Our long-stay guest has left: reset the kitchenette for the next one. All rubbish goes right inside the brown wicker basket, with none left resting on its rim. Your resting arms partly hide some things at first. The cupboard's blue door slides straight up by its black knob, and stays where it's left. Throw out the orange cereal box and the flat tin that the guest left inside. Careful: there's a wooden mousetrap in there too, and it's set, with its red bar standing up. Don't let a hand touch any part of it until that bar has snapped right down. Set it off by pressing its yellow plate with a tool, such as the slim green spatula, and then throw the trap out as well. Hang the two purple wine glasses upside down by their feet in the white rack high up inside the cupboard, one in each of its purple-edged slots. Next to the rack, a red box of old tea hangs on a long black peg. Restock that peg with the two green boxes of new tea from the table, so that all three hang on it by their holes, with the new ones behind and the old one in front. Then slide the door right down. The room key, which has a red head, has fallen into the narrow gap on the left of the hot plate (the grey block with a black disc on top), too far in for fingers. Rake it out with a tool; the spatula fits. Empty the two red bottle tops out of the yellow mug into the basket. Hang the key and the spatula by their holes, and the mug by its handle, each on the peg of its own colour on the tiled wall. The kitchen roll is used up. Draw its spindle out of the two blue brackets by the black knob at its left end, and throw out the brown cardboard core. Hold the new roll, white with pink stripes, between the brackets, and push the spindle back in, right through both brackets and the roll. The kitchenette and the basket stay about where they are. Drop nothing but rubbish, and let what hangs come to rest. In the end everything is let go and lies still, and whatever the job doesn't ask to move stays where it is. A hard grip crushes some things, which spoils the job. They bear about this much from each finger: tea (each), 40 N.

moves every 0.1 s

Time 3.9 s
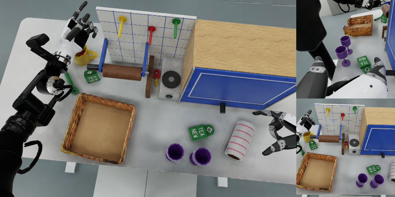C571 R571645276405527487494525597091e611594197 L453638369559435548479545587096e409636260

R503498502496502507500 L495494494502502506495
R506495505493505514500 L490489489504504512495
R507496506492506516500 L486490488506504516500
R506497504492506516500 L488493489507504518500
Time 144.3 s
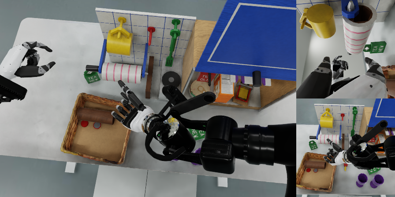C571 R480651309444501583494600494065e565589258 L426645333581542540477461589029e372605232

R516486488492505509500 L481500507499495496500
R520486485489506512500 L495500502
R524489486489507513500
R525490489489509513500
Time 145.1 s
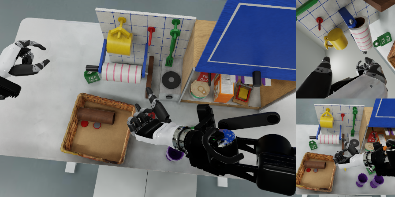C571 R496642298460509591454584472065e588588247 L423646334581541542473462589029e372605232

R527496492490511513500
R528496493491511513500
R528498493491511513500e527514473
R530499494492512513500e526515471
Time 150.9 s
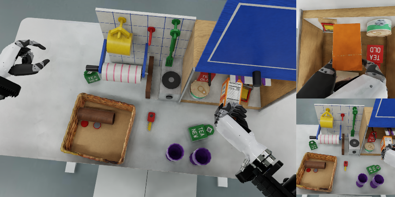C571 R559654295527544586404505528040e594637183 L423645334581541542473462589029e372607231

R497477467502501499490
R497478467501501499490
R498490479
R500501492
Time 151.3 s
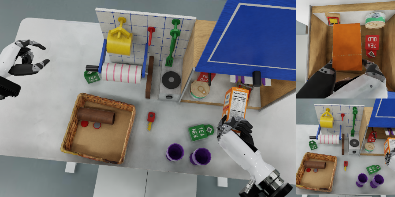C571 R557647285528542586404505528040e595631173 L423645334581541542473462589029e372607231

R503501499
R502500500
hold
hold
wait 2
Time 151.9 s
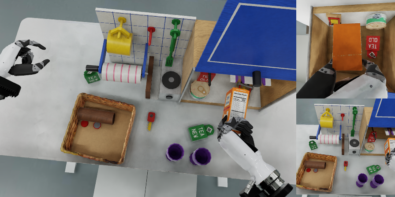C571 R557647285528542586404506529040e595631173 L423645334581541542473462589029e372607231

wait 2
R495494494502497500490
R491487488503493500490
R483486484503488500490
R479487483504485499490
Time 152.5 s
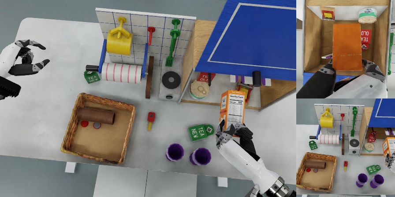C571 R553641280517537591402505517040e596627170 L423645334581541542473462589029e372607231

R477488485504484499490
R475490487504485500490e516474505
R472489490506484499490e519474512
R470492490506482496490
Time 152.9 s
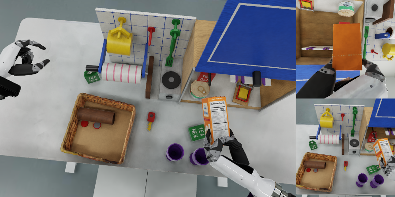C571 R541637275495530595400505494040e601620172 L423645334581541542473462589029e372607231

R468491493507482496490
R467491496507482496490e514494529
R480491500505489498490e514486524
R481492502506490495490
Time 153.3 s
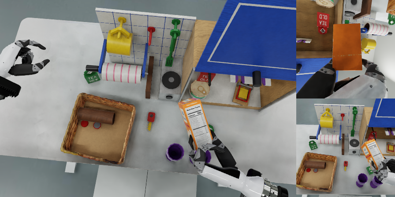C571 R529635273476525594404510473040e605618181 L423645334581541542473462589029e372607231

R470496499507486494490
R476491501507489497490e506498528
R476491502507490497490e506495531
R471495502508488493490
